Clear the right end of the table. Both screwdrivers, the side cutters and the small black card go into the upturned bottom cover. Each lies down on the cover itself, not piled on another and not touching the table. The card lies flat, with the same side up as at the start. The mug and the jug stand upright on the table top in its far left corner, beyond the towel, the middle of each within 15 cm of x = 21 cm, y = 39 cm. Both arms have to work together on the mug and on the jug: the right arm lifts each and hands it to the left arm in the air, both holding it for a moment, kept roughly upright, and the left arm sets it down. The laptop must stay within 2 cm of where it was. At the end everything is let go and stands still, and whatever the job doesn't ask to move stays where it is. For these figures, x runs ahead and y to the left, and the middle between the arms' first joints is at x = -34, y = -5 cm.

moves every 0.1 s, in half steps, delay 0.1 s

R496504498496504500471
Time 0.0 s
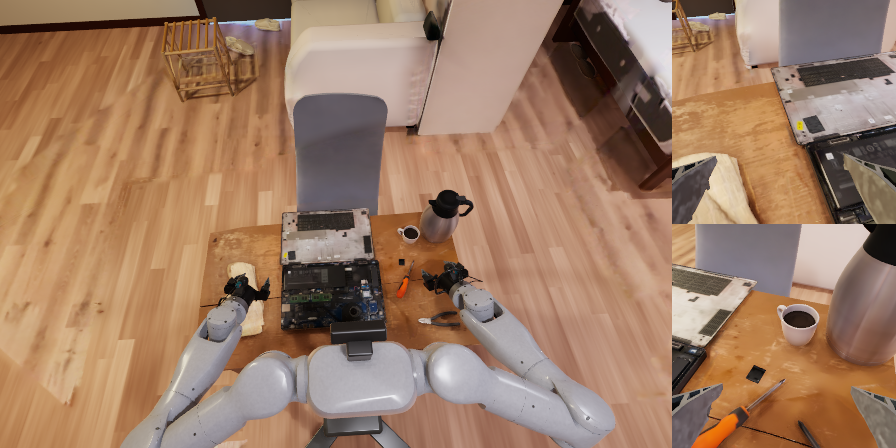C560 R580785371475558578595497532082e626720253 L428785361514557581598500482083e400723237

R490508497493510501470
R473516495485520503483
R463526492476528503500
R452526493473530504500
R446528495471532503500
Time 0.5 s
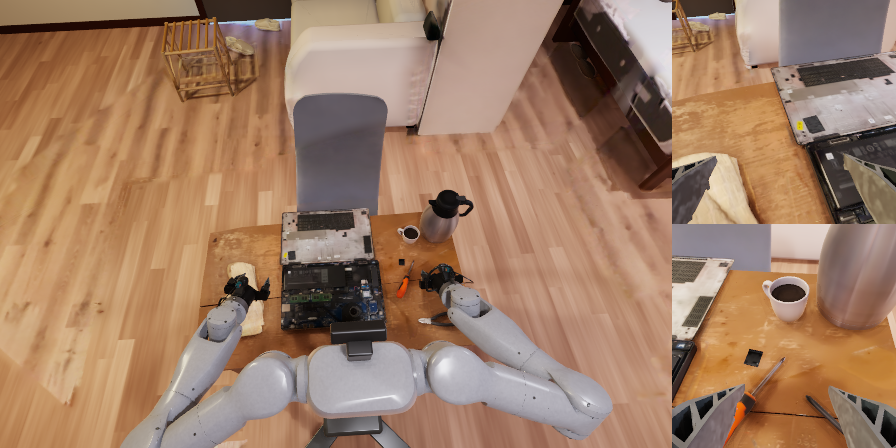C560 R578790369490569572599503512053e628719264 L428785361514557581598500482083e400723237

R446528496472532501500
R446526495471530499500
R449528494470528498500
R450530496470528498500
R453532496473528499500
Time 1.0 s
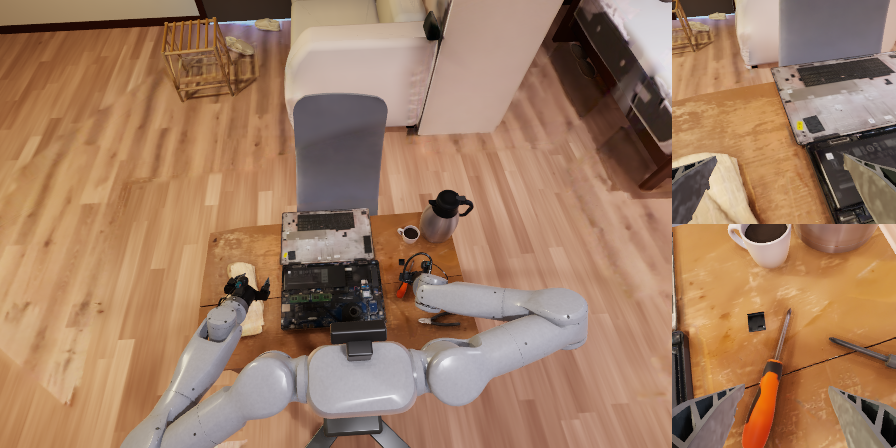C560 R567799365508587549596506474053e624704305 L428785361514557581598500482083e400723237

R457532496475528500500
R471524496481520501500
R479516501488512501500
R492508498494506499500
R497502501
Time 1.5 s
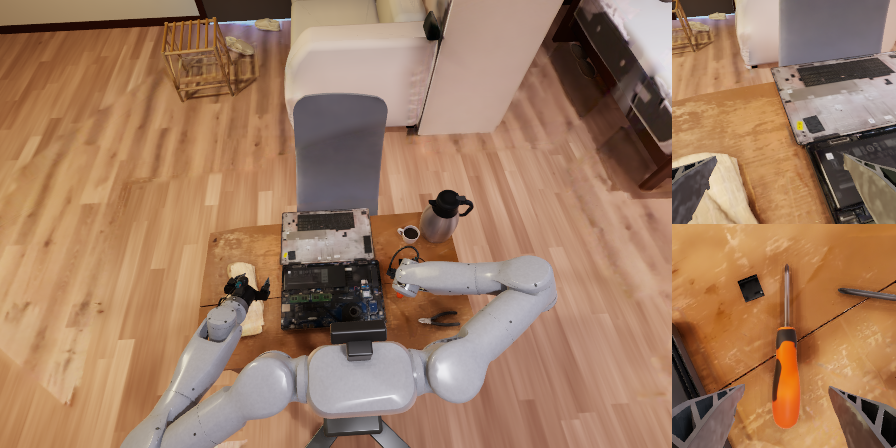C560 R560804364515594531589500455053e613703323 L428785361514557581598500482083e400723237

hold
hold
R500510500
R500520500
R500542500
R501560498500498500500
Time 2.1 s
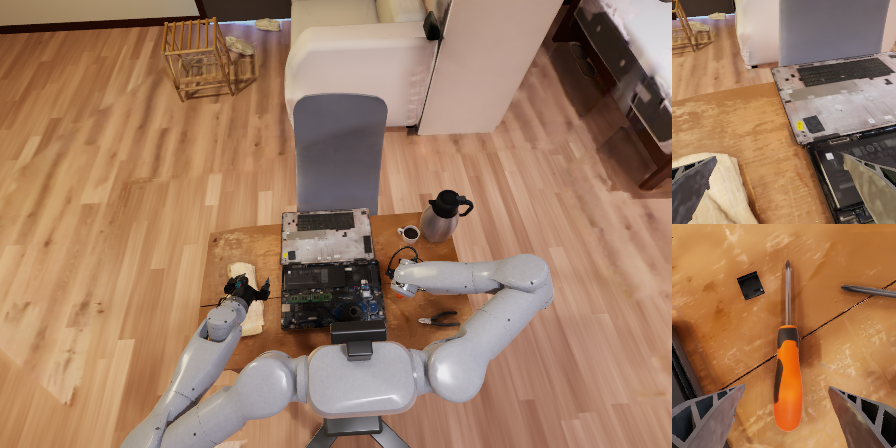C560 R559806364516594530589500454053e612703324 L428785361514557581598500482083e400723237

R503564495
R502560492
R500548496
R500536496
R501522498
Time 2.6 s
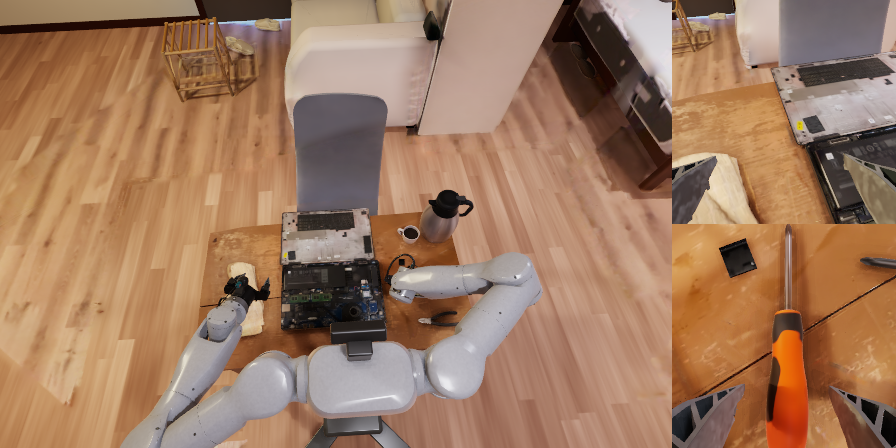C560 R559820364515594531589500455053e609710328 L428785361514557581598500482083e400723237

R501514498
R500508500500498500460
R500504500500498500460
R500502500500500500460
R500502500500500500474
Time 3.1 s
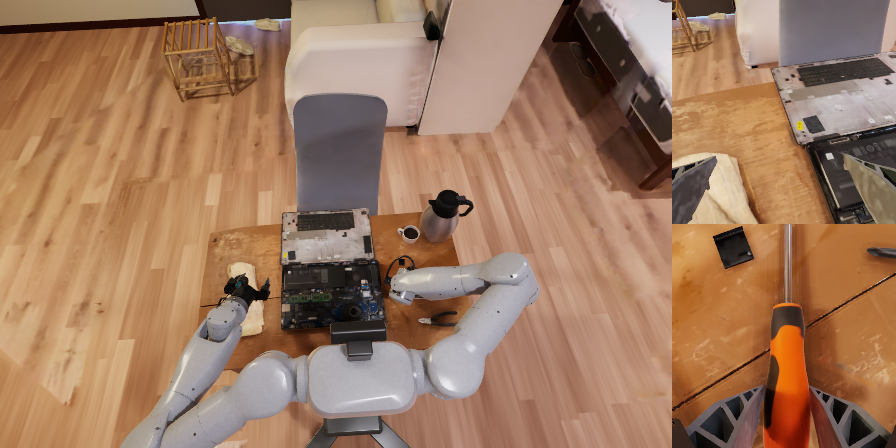C560 R560823364515594531590500456027e608711329 L428785361514557581598500482083e400723237

R500502500500500500474
R500500500500500500474
R500492500
R500484500
R499454502
R499430502
R496432507
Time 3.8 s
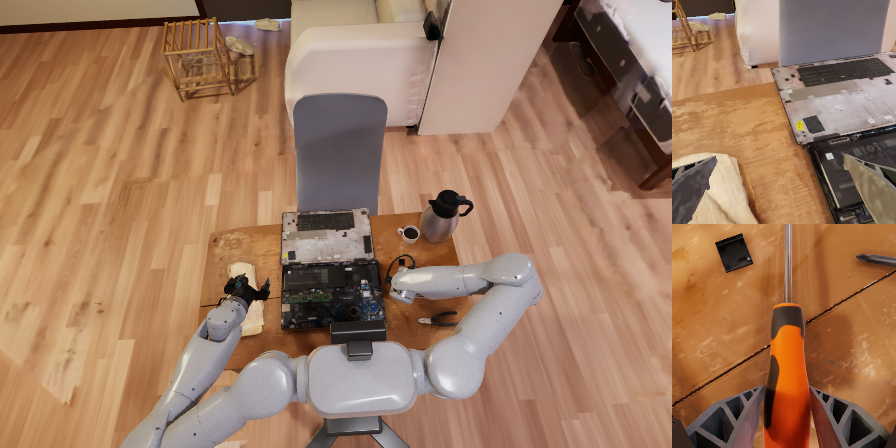C560 R560818363516594530590499456027e609709328 L428785361514557581598500482083e400723237

R499448506
R500472504
R498488504
R499494502
R499496502
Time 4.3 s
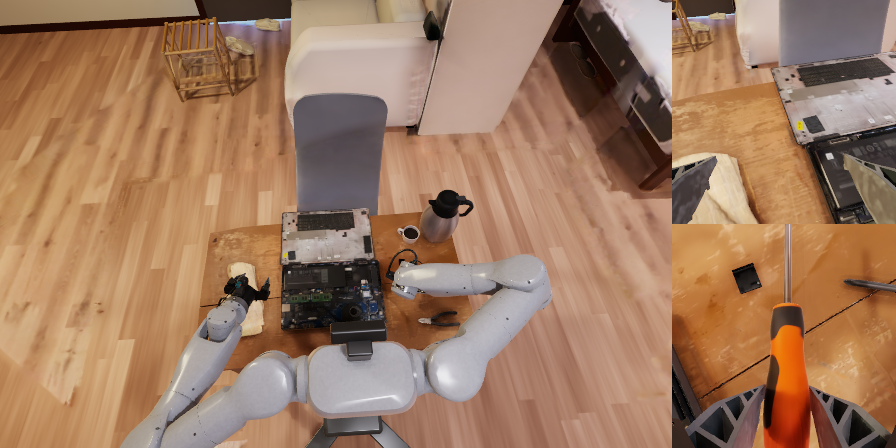C560 R560809364515594530590500456027e612705325 L428785361514557581598500482083e400723237

R497496501
R497496501
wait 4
R491494513500496500490
R481490528500492500490
R458482564502482501490
R437476589502474501490
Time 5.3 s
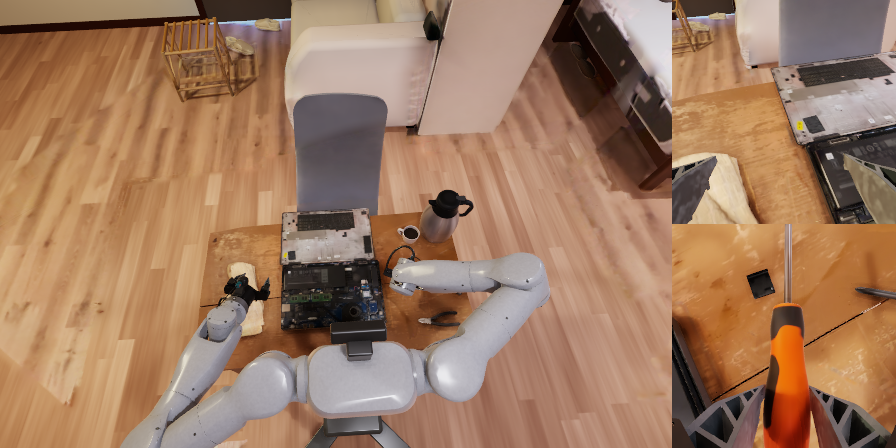C560 R556808368514594530592500460027e610705327 L428785361514557581598500482083e400723237

R426480606503472499490
R423492609503470499490
R420506605502470501490
R421514603500470500490
R421516603501470498490
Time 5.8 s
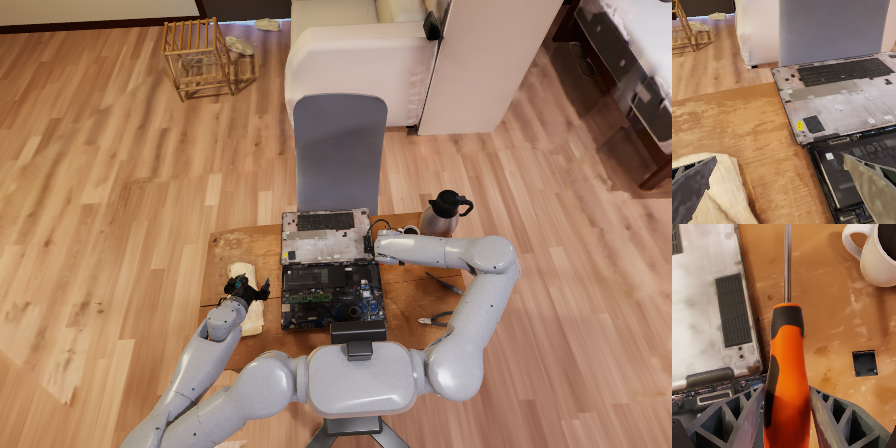C560 R538805393505594534599501485027e595704338 L428785361514557581598500482083e400723237

R422516601501470498490
R438532576500478500490
R456546554500486500490
R479560523498492499490
R493564505
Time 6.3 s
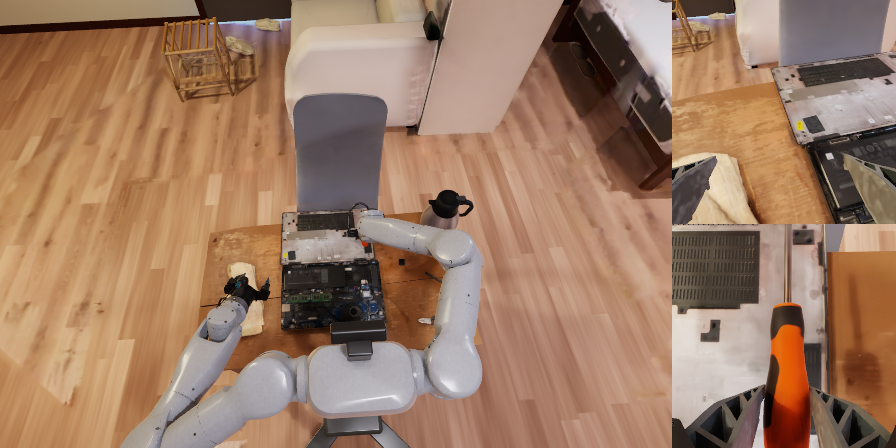C560 R524812413498594534600501505027e577711346 L428785361514557581598500482083e400723237

R500552496
R500538496
R501522498
R501516498
R500510500500500500518
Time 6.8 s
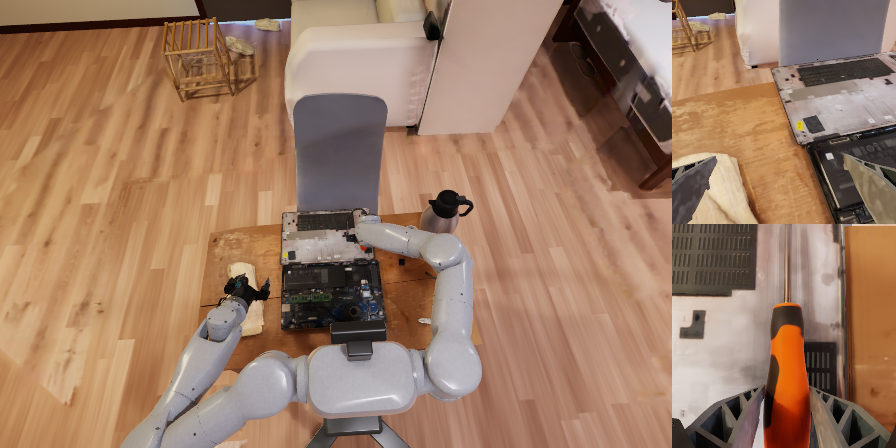C560 R523821413498594534600500505027e573717347 L428785361514557581598500482083e400723237

R500506500500500500518
R501504498500500500515
R501504498
R501504498
R501504498
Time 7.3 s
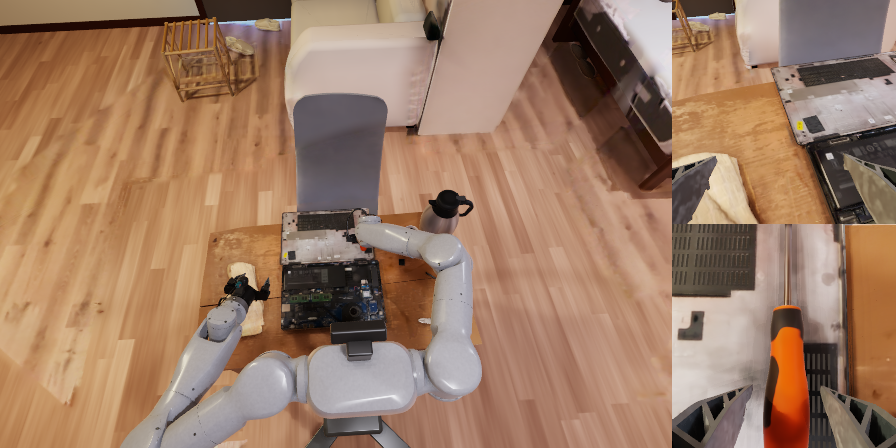C560 R523821414498594534600500505043e573717347 L428785361514557581598500482083e400723237

hold
hold
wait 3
R500480500
R501458498
R528434485502494501500
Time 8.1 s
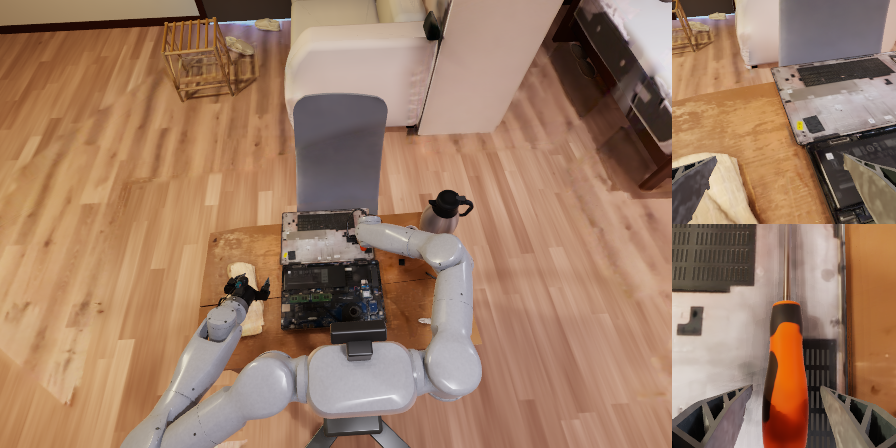C560 R523820413498594533600500505043e575716346 L428785361514557581598500482083e400723237

R553424472502488501500
R585432459500484500500
R595438453502480501500
R606460445502476501500
R608474441502474501500
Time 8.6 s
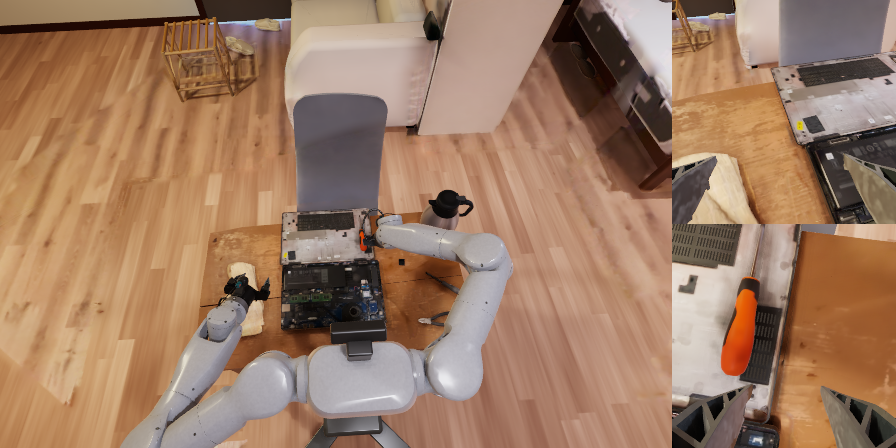C560 R539805403493594533598500522043e595704338 L428785361514557581598500482083e400723237

R612490437499474502500
R609496438499474502500
R612500437499474502500
R610500436499472502500
R609498438499474502500
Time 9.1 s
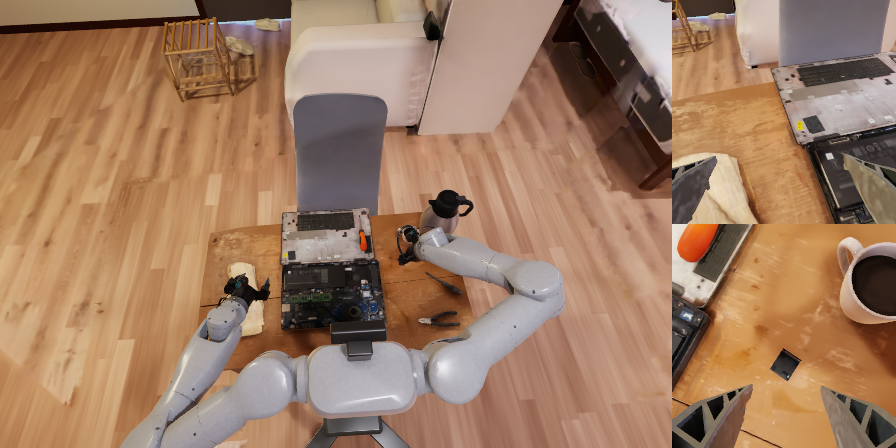C560 R566805387484594529587499550043e618702316 L428785361514557581598500482083e400723237

R607498439501474503500
R607498439503474504500
R607500439501476503500
R601498449503478504500
R592498453502478505500
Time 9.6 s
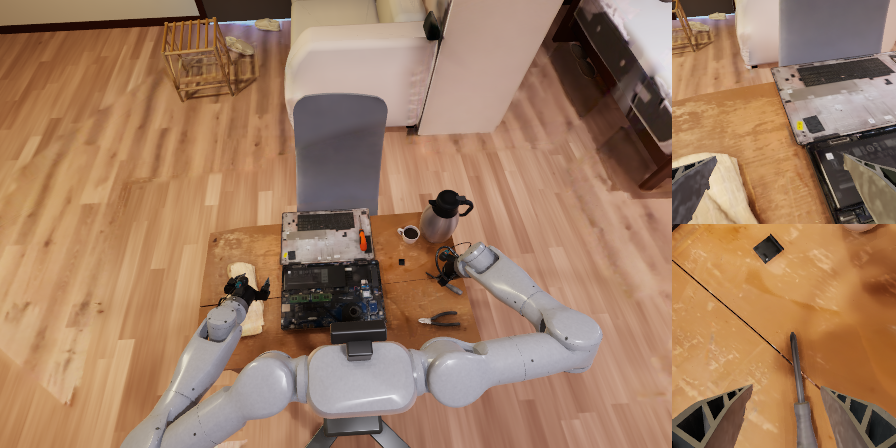C560 R593806369477595522568500573043e629709290 L428785361514557581598500482083e400723237

R567498467502486505500
R543496482503494504500
R519496494
R505498498
R499498502
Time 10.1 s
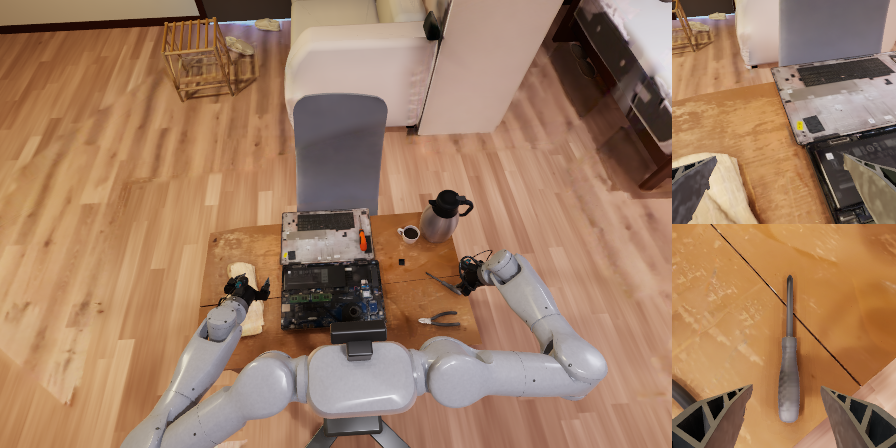C560 R606806363472594520560501580043e630717278 L428785361514557581598500482083e400723237

hold
hold
R499508502
R499518502
R502540501
R501556503
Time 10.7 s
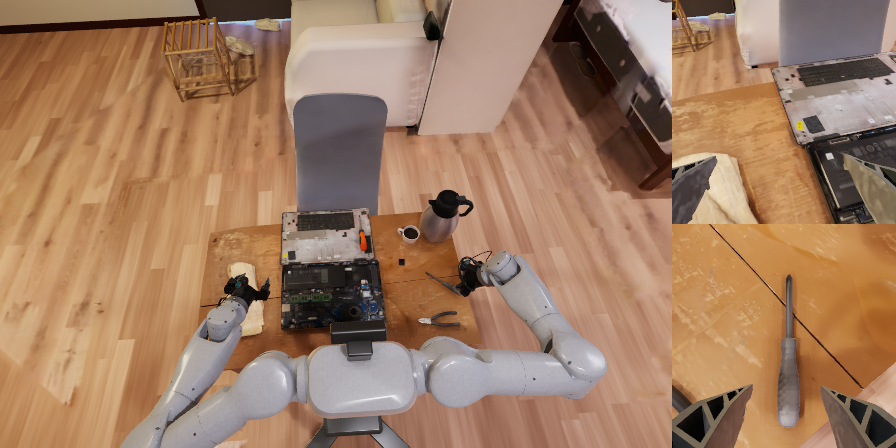C560 R605808363471593521560500580043e630716280 L428785361514557581598500482083e400723237

R504560500
R505556498
R505544496
R504534493
R502520496
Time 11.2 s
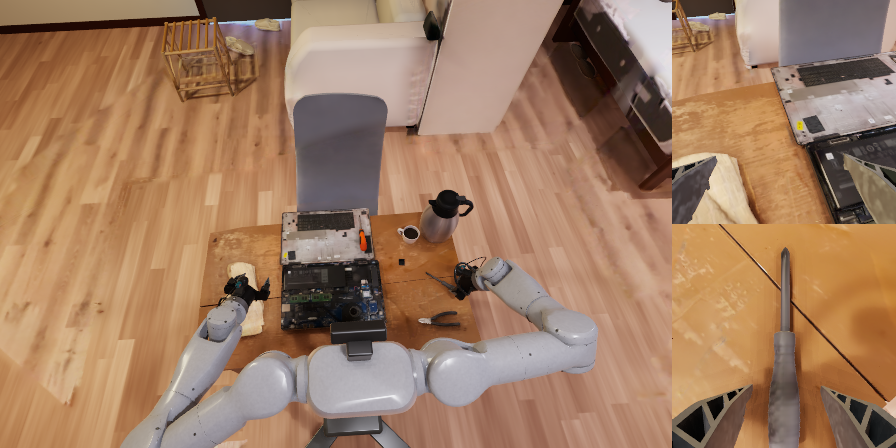C560 R605821364471594521560500580043e629709292 L428785361514557581598500482083e400723237

R502514496
R500506500501498498460
R502502501501498498460
R500500500500500500470
R500500500500500500481
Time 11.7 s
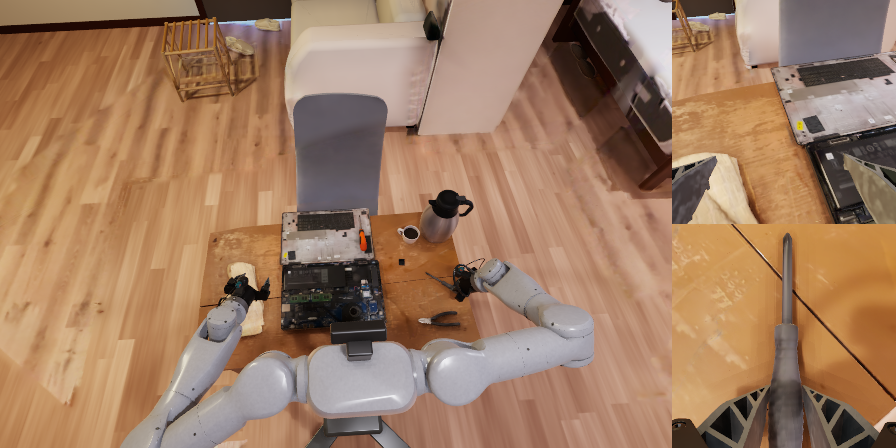C560 R606823363472594520560500580019e628708294 L428785361514557581598500482083e400723237

R499500502500500500481
R499500502500500500481
R500490500
R500482500
R496454503
R497432505
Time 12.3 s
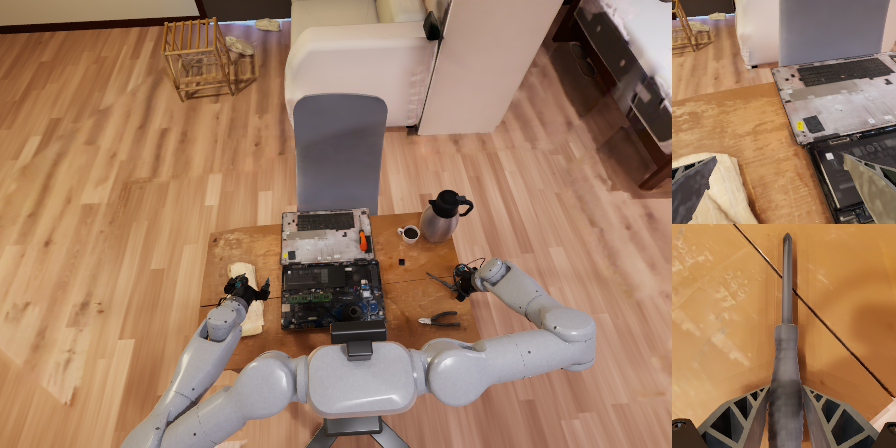C560 R606821362473595519559501581019e629709292 L428785361514557581598500482083e400723237

R493432514505502503490
R493446514507502504490
R494472508
R497488505
R497496501
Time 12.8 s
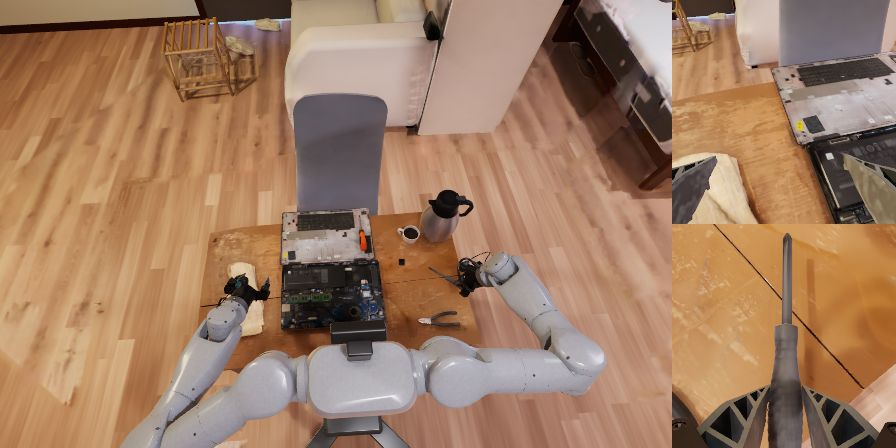C560 R606810363473594520559500581019e630715280 L428785361514557581598500482083e400723237

R496496503
R496498503
R498498504
hold
hold
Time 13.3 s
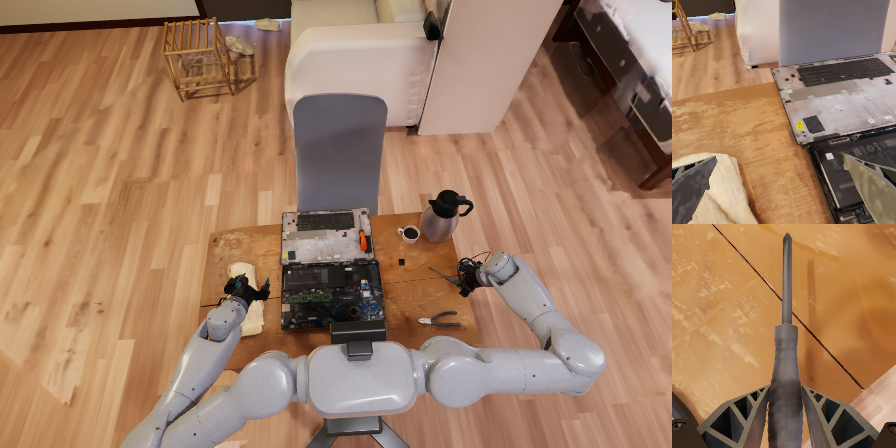C560 R606809363472594521559500580019e630715281 L428785361514557581598500482083e400723237

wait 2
R483496507500504500490
R468494515500508500490
R430488531500514500490
R402484546498520499490
R384482550496518498490
R383490547497516496490
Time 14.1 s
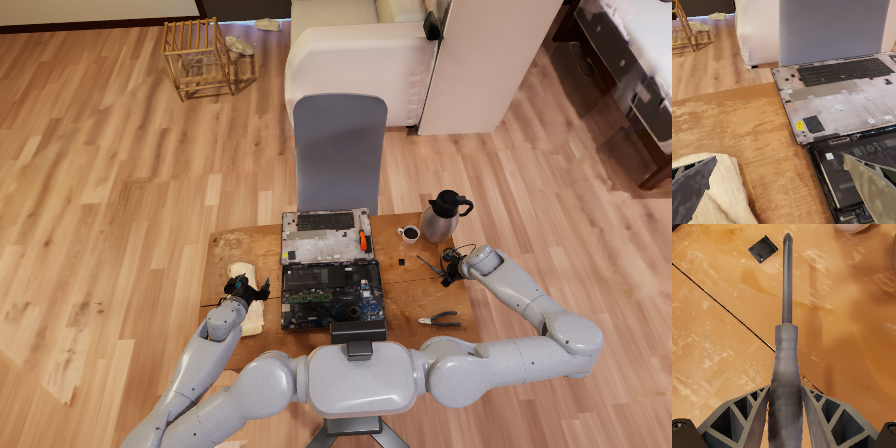C560 R590806372474593526572500570019e628708292 L428785361514557581598500482083e400723237

R378498547497516496490
R375504545496518498490
R372510546497520496490
R369514547497520496490
R370516549498518499490
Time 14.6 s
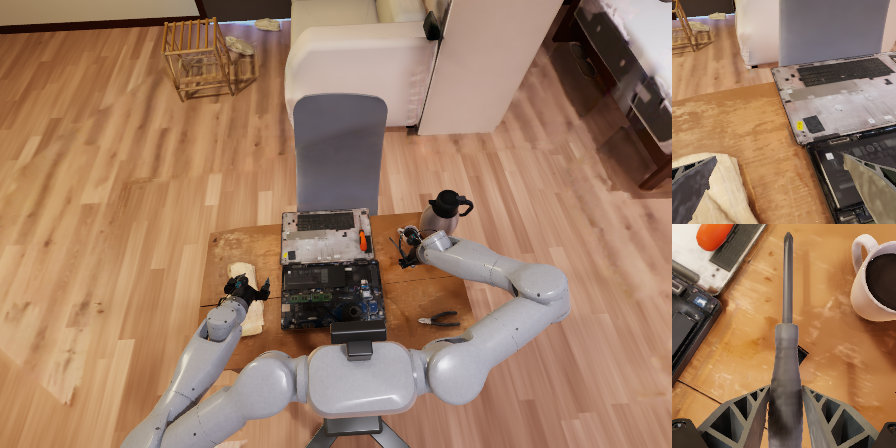C560 R560804386482594530586500551019e616701319 L428785361514557581598500482083e400723237

R371514552500520500490
R370514554498522499490
R368512553498520499490
R367512555500520500490
R367514555500522500490
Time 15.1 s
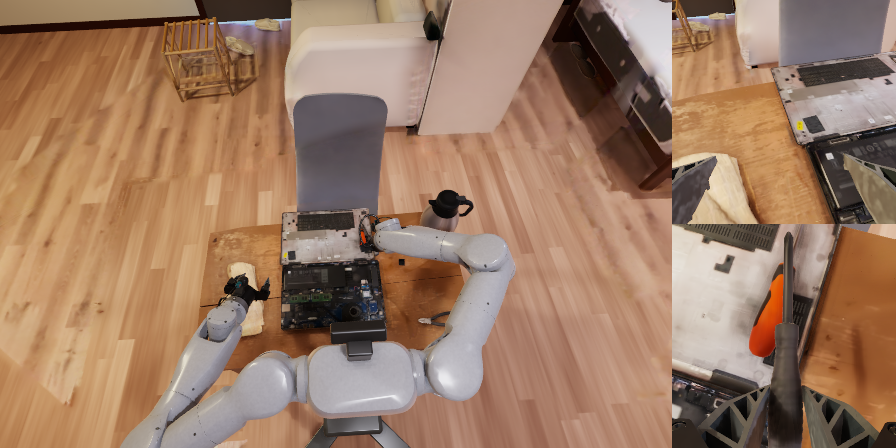C560 R529806401489594532595500531019e591705340 L428785361514557581598500482083e400723237

R387526543500518500490
R406536532500512500490
R450556514500506500490
R478566502
R498558495
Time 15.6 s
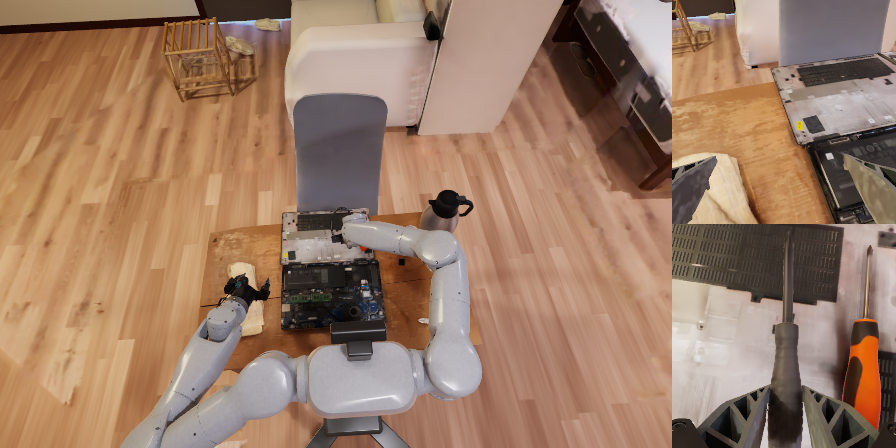C560 R508814410493594534598500519019e568715347 L428785361514557581598500482083e400723237

R500542496
R499524497
R501516498
R500508500500500500518
R500506500500500500518
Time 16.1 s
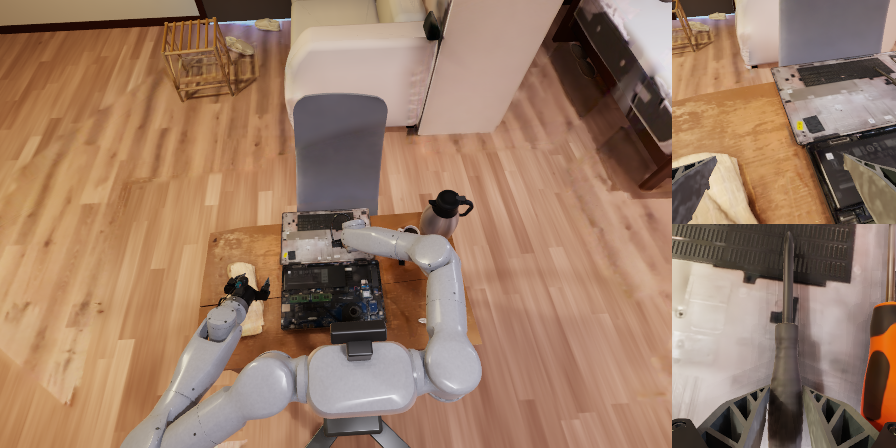C560 R508821410493594534598500518020e566720347 L428785361514557581598500482083e400723237

R500504500500500500514
hold
hold
hold
hold
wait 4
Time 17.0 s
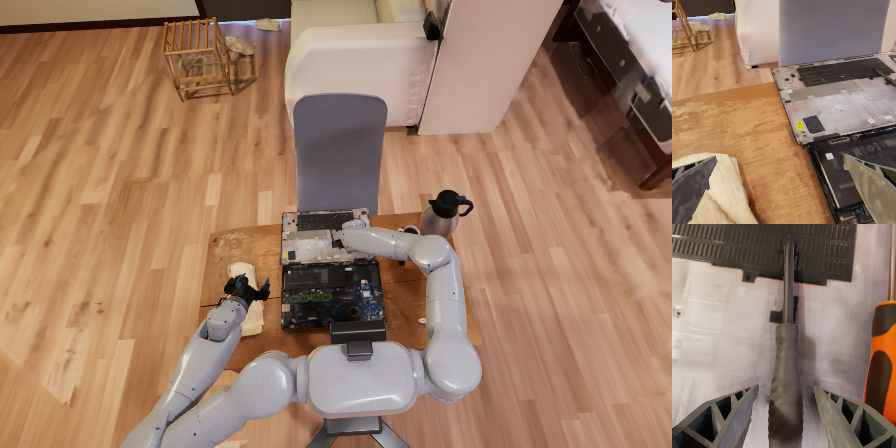C560 R508822410493594534598500518036e567719347 L428785361514557581598500482083e400723237

R503476499
R504452497
R533430472502488501530
R560424446503476504530
R585434427503470504517
R595444421503466504500
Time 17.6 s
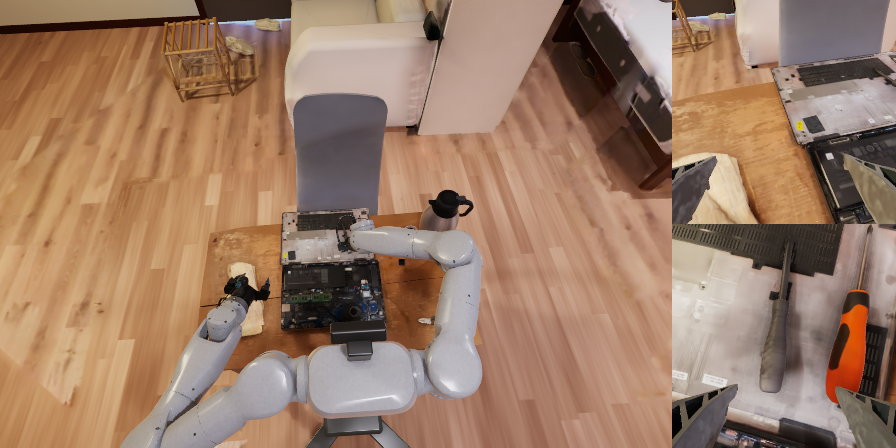C560 R515810401488593534595501531064e581710344 L428785361514557581598500482083e400723237

R601464411502460505500
R604478410503456506500
R605492404502454505500
R605498404502454505500
R604500405503454508500
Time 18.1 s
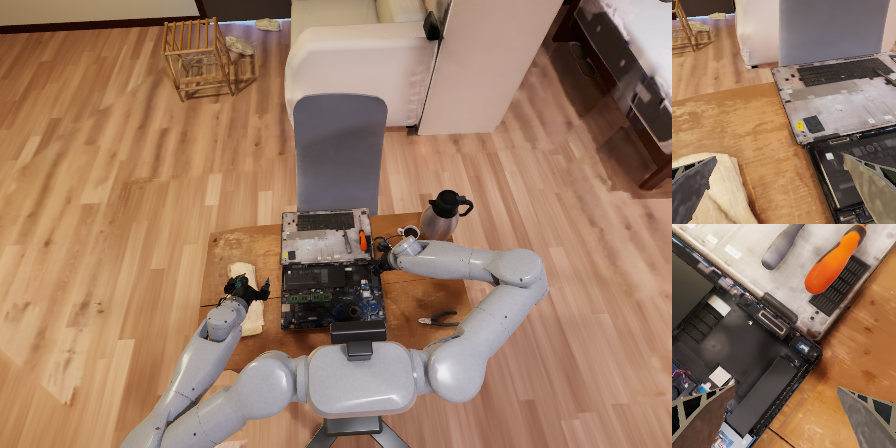C560 R538804378471592527572502569064e611702324 L428785361514557581598500482083e400723237

R602498404503454508500
R600498408503456508500
R597496411504456509500
R591494417506456510500
R553494455504478509500
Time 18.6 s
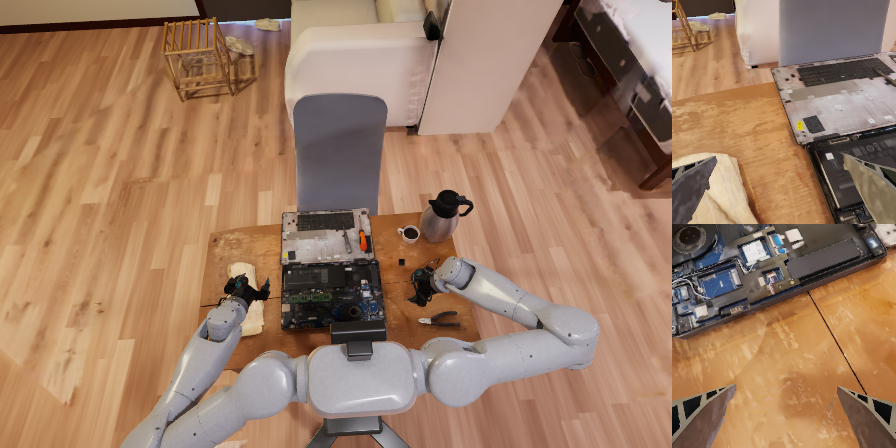C560 R564806352457590510530503595064e629709290 L428785361514557581598500482083e400723237

R557496455504480509500
R577498427505458507500
R588504418503460508500
R566504440503474504500
R543504461503486504500
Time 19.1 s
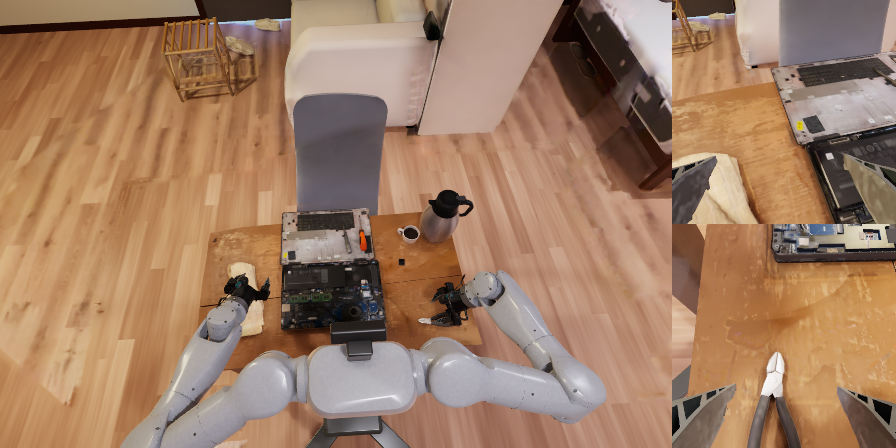C560 R582805334451587497496501600064e629723266 L428785361514557581598500482083e400723237

R519502481501494503500
R507502495
hold
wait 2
R501508503
R503516504
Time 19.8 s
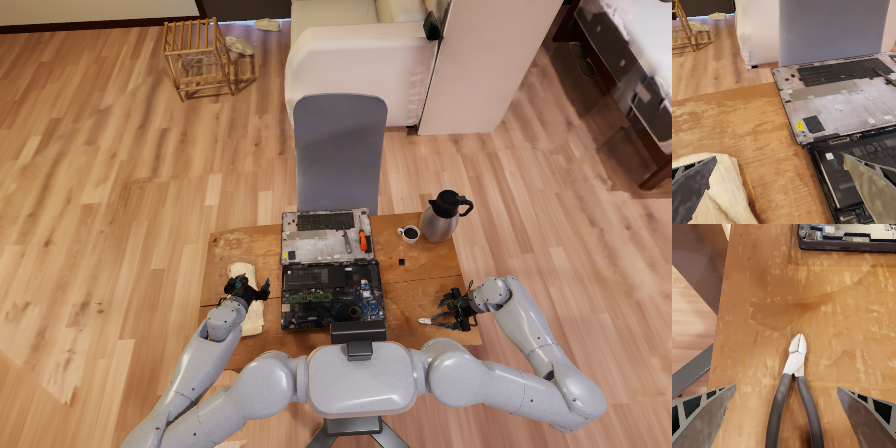C560 R585806331450587495492500600064e628724263 L428785361514557581598500482083e400723237

R505538507500496500500
R507554513
R507556508
R508552506
R504538505
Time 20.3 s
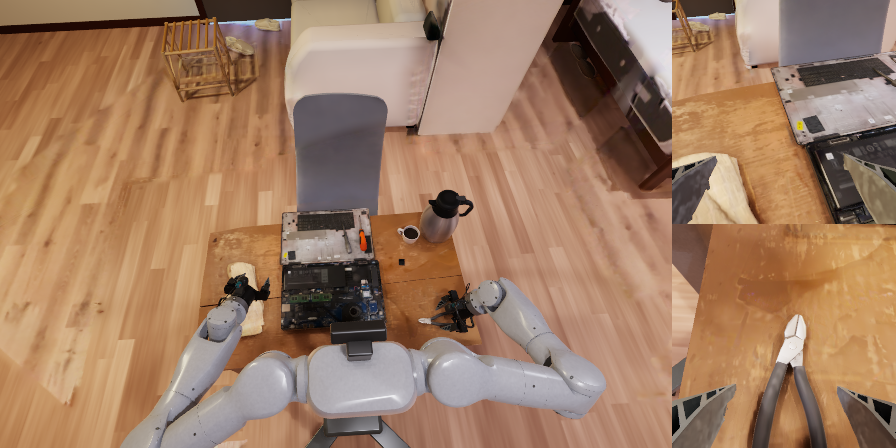C560 R586817332450586495491500600064e630721271 L428785361514557581598500482083e400723237

R504528505
R502516505
R504510502
R501504503503498499460
R501500503500498500460
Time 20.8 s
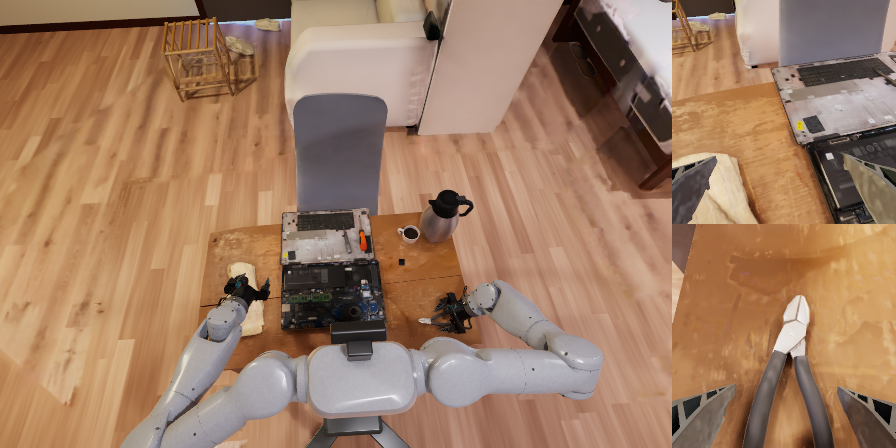C560 R587823332450586495490501599064e630716279 L428785361514557581598500482083e400723237

R498498504500500500460e500494509
R500500504500500500460
R499500502502500501460
R500500500500500500460
R499490502
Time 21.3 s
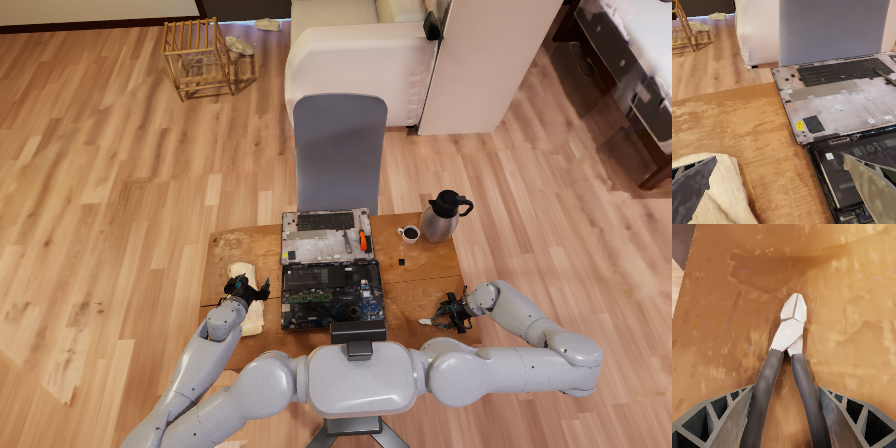C560 R587823332450587494489500599040e630716280 L428785361514557581598500482083e400723237

R499480502
R497454505
R497434505
R495438509505502503490
R495456504
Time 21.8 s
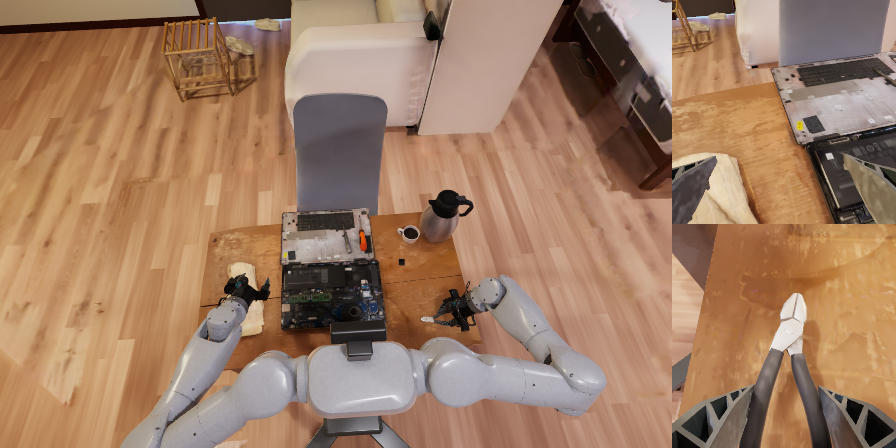C560 R587814332451587493489501599040e630721271 L428785361514557581598500482083e400723237

R497478501
R500494500
hold
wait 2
R485498510500506500490
R472494524500510500490
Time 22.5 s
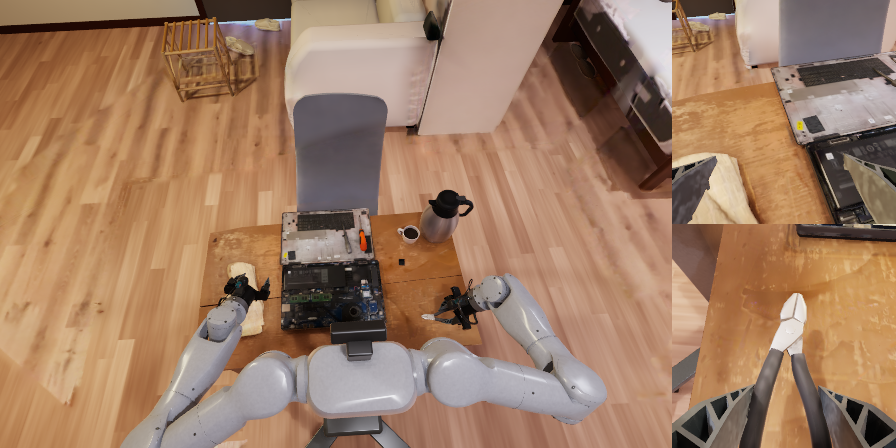C560 R587810333450587495490500600040e629722268 L428785361514557581598500482083e400723237

R440488550500520500490
R416484574502530501490
R403482582503530499490
R402482584501530498490
R401486581500528496490
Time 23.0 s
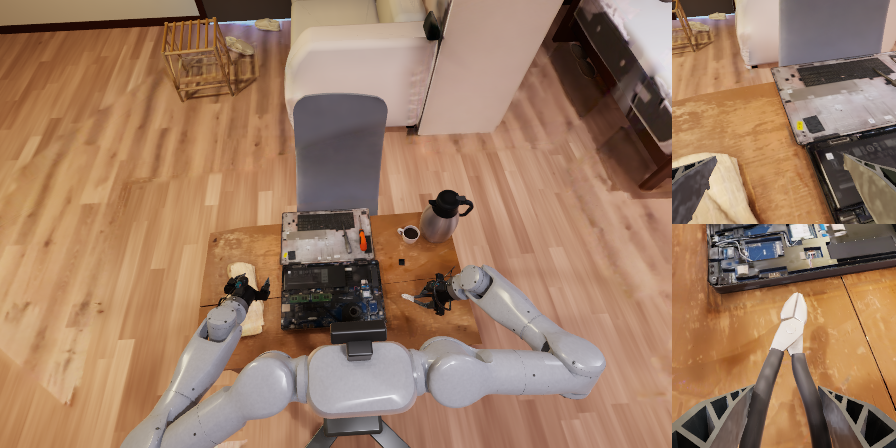C560 R568807349449585509518500598040e629715282 L428785361514557581598500482083e400723237

R404494580499528493490
R398504573498528495490
R395510571497530496490
R394514573496530498490
R392514577498530499490
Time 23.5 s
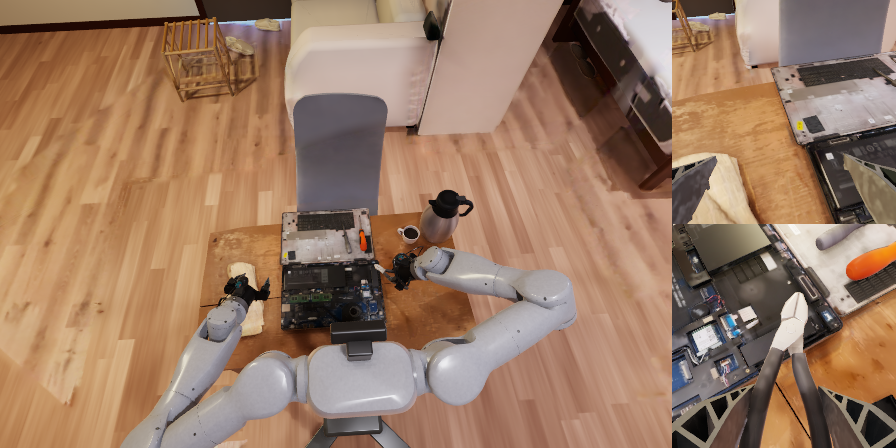C560 R543804372456586525550500587040e618701315 L428785361514557581598500482083e400723237

R391512578499532497490
R391512578499532497490
R388510581500532500490
R388510581500532500490
R385510582502532501490
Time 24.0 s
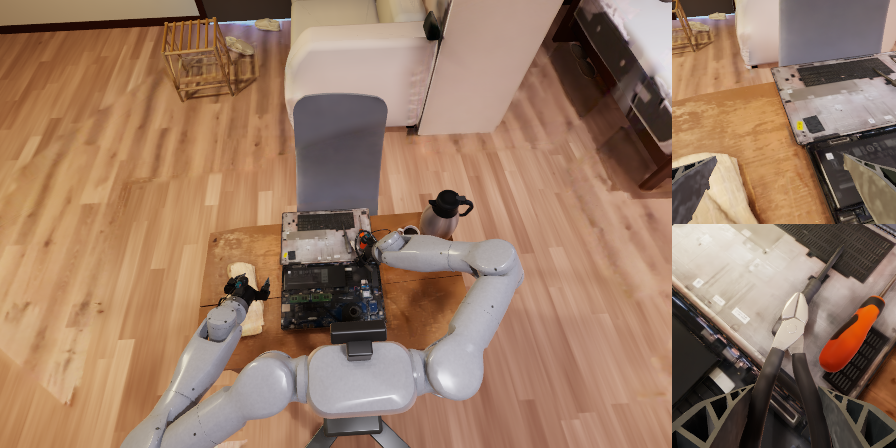C560 R521806392466587536573500568040e599706336 L428785361514557581598500482083e400723237

R385508582502534501490
R384508579500534500490
R383508581500534500490
R400522565500528500490
R419534548502520501490
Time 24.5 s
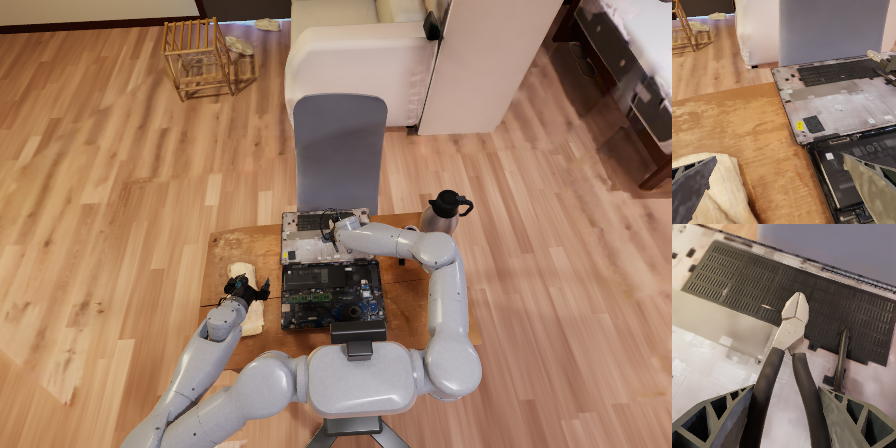C560 R493808417481587546593500538040e566717347 L428785361514557581598500482083e400723237

R454554519500510500490
R478564500
R496556495
R497540496
R496522498
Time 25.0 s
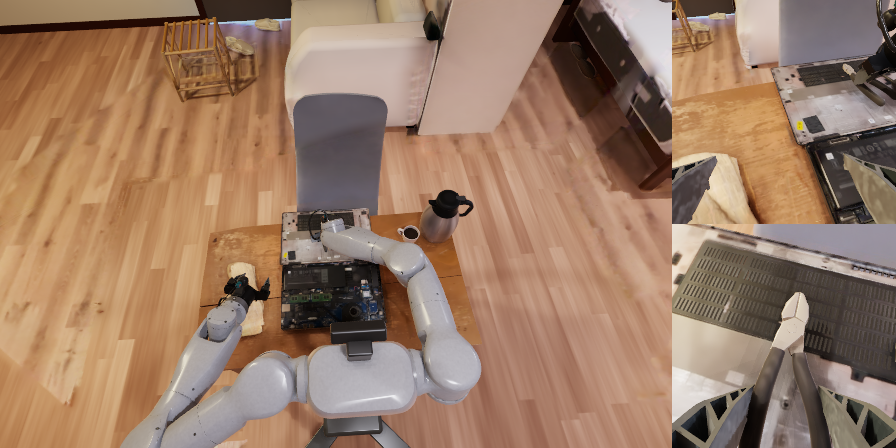C560 R485820421484587548595500531040e549728345 L428785361514557581598500482083e400723237

R498514499
R497506501500500500518
R500502500500502500518
R498502499500500500515
hold
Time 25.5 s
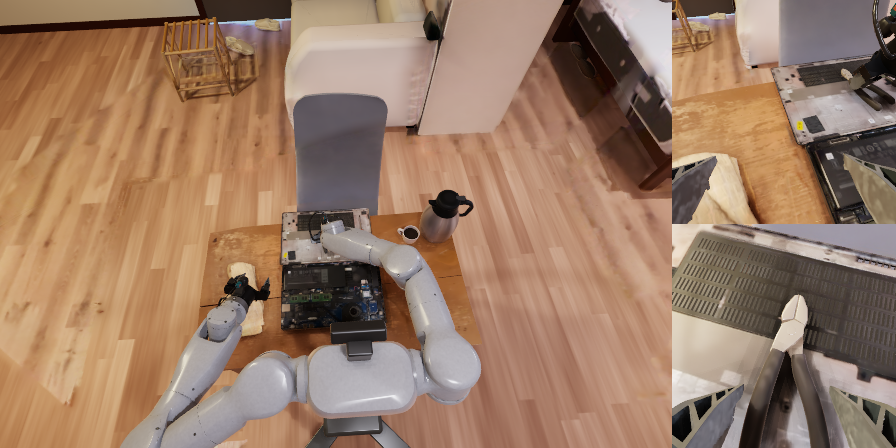C560 R485822421484586548595500531055e548729345 L428785361514557581598500482083e400723237

hold
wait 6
R500482500
R500462500
R521432502505510498526
R542414502510520498526
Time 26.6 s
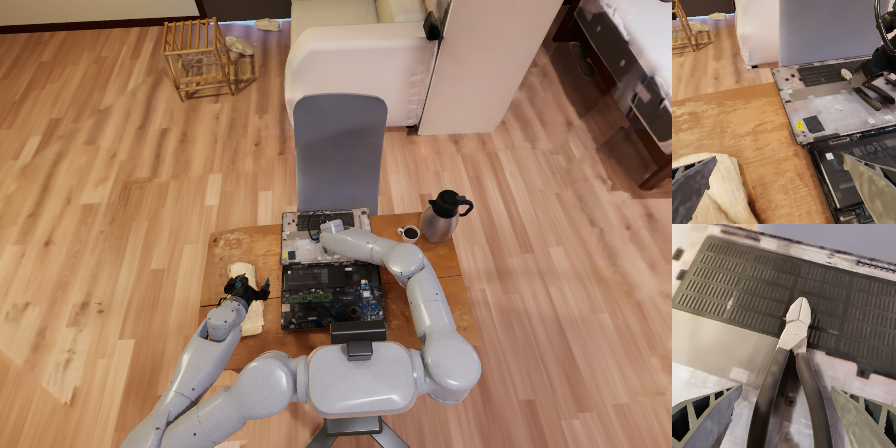C560 R485818420486587548595499530062e550727345 L428785361514557581598500482083e400723237

R575410499515534497514
R600412498520546492500
R610418492521548491500
R607418490522548493500
R608420491522548493500
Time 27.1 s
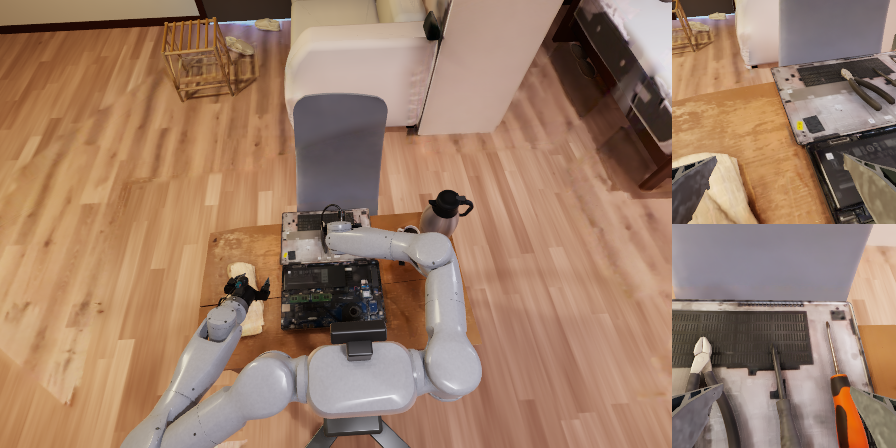C560 R508797419512578562599490493081e565716348 L428785361514557581598500482083e400723237

R608420491523548491500
R609424494523548491500
R611428495523548491500
R616436498523548491500e511446497
R620442500523548491500e497428496
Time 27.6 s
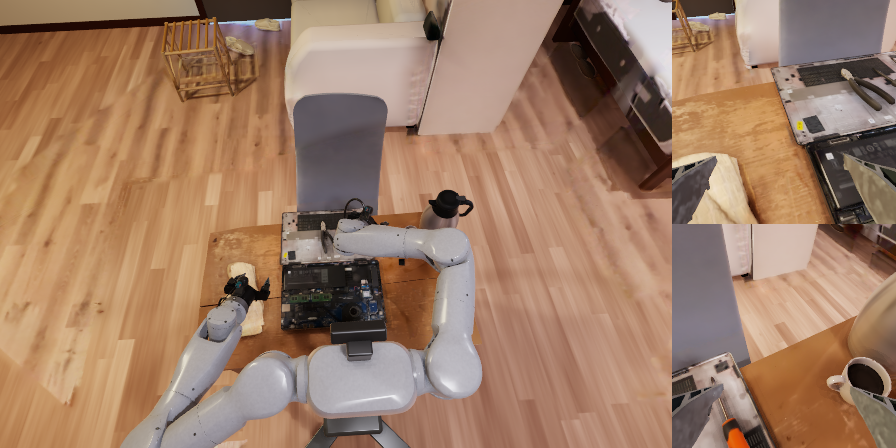C560 R537780416547563562585489448081e572708347 L428785361514557581598500482083e400723237

R625442507524548488500
R626446510524546488500
R621452509522544489500
R617452509521544491500
R584464508517532493500
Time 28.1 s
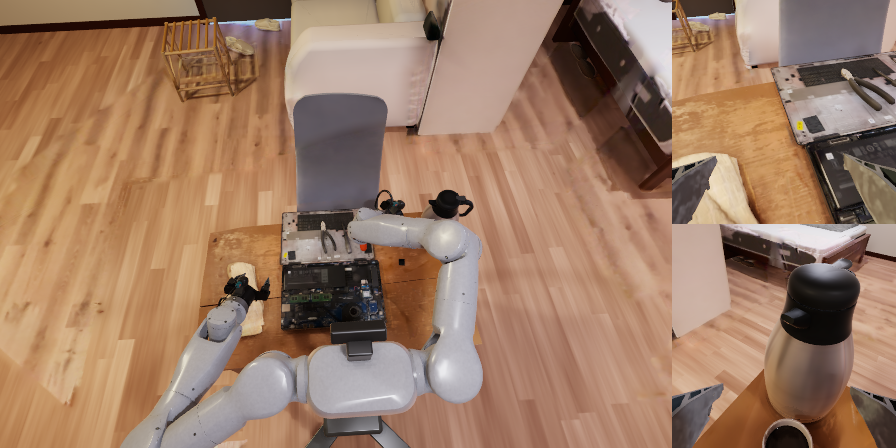C560 R569769416575547546554496416081e570695346 L428785361514557581598500482083e400723237

R554474505512520495500
R522488500504510497500e485488499
R506492501e488490498
R498492504
R499496502
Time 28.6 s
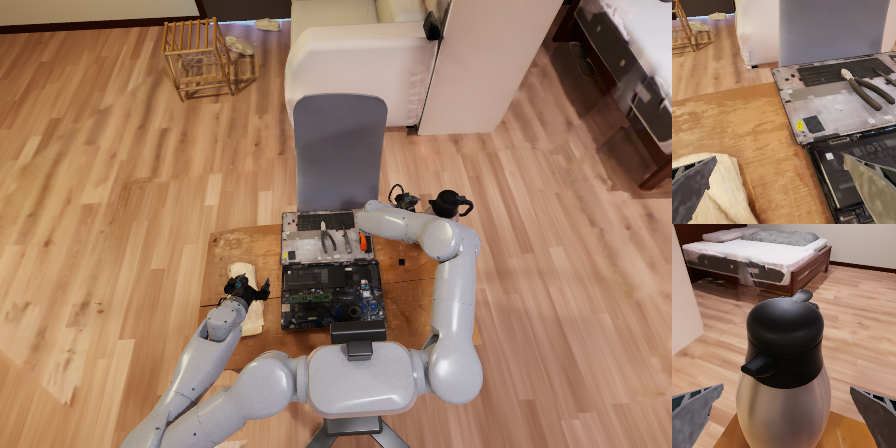C560 R578766417582542539543499410081e567692345 L428785361514557581598500482083e400723237

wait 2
R510502507502502501500
R519506512502504501500
R537518519500510500500
R551526527498512499500
R560532527498508499500
